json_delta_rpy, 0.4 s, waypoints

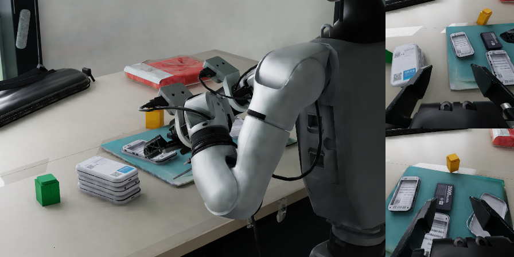R 366 -23 54, 77 21 -61, 24 -97 -3, 63. L 272 151 67, 81 -2 -58, -2 -100 0, 74. Camera -626 849 550, 71 -60 -37, -65 -76 0

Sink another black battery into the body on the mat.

{"right": {"position": {"x": 11.9, "y": 20.2, "z": -3.4}, "rotation": {"roll": -0.9, "pitch": -1.3, "yaw": -6.4}}, "left": {"position": {"x": 4.4, "y": 10.1, "z": 6.4}, "rotation": {"roll": -0.1, "pitch": -1.5, "yaw": 1.4}, "grip": 0.92}}
